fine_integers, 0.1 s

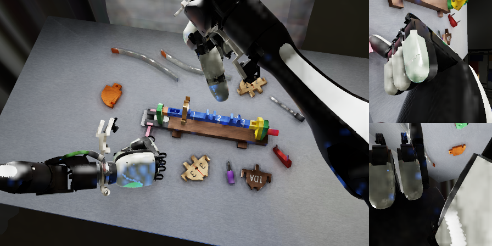R 483 -5 231, -53 2 -85, -83 -19 52, 89, tips 35 133 69, 38 18 82, 24 77 -1, 40 74 -13, 55 71 -26. L 377 158 17, 49 -1 -87, 2 -100 2, 14, tips 21 -91 81, 23 -53 85, 15 -74 14, 32 -73 3, 49 -72 -7. Camera 152 16 750, 40 6 -92, 14 -99 0
48251,-529,23058,20995,-17461,-6265,8944,3507,13321,6894,3800,1800,8217,2385,7702,-56,3966,7414,-1332,5486,7125,-2598,37747,15798,1716,30258,407,7959,1415,2095,-9077,8092,2256,-5333,8536,1548,-7363,1351,3196,-7341,271,4912,-7244,-679

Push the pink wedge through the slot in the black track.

48242,-529,23063,20994,-17443,-6252,9372,3519,13247,6907,3823,1889,8214,2385,7702,-55,3958,7412,-1342,5483,7124,-2602,37951,15814,1596,30283,301,7823,0,2096,-9082,8093,2256,-5332,8537,1547,-7363,1348,3202,-7343,281,4911,-7243,-681
